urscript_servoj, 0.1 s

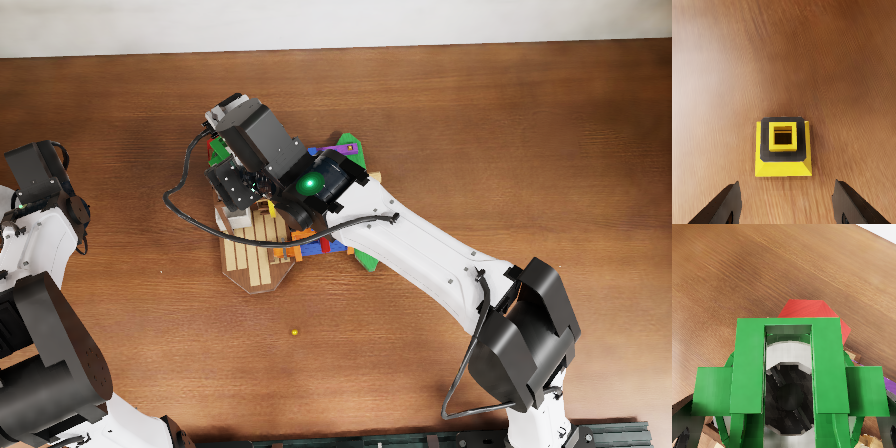R joints 46 117 104 -31 7 7, 403 147 218, 56 42 -71, 60 -80 0, 80. L joints 22 104 63 -19 -35 -44, 349 498 105, 17 68 -71, 97 -24 0, 45. Camera 19 32 914, 37 -2 -93, -4 -100 0
servoj([0.8090, 2.0495, 1.8084, -0.5415, 0.1153, 0.1267]) # right
rq_move(42) # right
servoj([0.3856, 1.8177, 1.1065, -0.3252, -0.6098, -0.7623]) # left
rq_move(136) # left

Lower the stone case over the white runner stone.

servoj([0.8055, 2.0460, 1.7821, -0.5149, 0.1127, 0.1239]) # right
rq_move(47) # right
